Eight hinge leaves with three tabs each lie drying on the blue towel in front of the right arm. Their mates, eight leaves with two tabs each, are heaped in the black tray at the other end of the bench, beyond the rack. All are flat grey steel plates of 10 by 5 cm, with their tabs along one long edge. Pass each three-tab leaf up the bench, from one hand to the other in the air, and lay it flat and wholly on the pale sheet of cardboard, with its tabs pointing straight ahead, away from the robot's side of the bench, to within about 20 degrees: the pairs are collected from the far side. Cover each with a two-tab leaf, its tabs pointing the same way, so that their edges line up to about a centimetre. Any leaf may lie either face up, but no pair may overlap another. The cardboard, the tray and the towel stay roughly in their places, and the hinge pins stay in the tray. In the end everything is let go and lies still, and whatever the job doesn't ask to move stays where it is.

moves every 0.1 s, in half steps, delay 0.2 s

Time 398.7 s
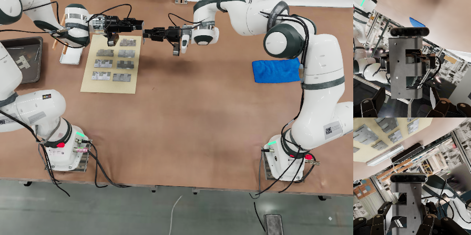C568 R463714446400500503498452412051e601645378 L466706451600500499501548588076e366618378

L498500494
L500500494
L500500494500502500460
L500500494500502500460
L500500494500502500460
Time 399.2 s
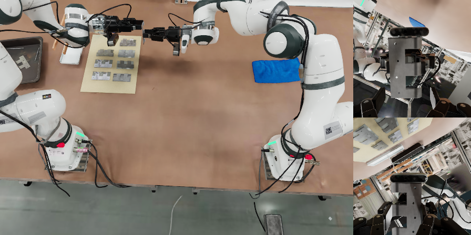C568 R463714446400500503498452412051e601645378 L466706451600500499501548588076e366618378

L500500494500502500473
R500498496 L500500494500502500481
R500498496 L500500494500502500481
R500498496 L500500494500502500481
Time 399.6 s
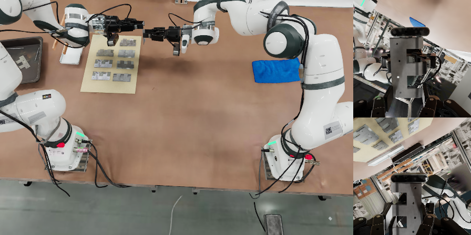C568 R463714446400500503497452413051e601645378 L466706451600500499501548588051e366618378

R500498496 L500500494
R500498496 L500500494
R500498496 L500500494
R500498496 L500500494
R500498496 L500500494
R500498496 L500500494
L500500494
L500500496
L500500496
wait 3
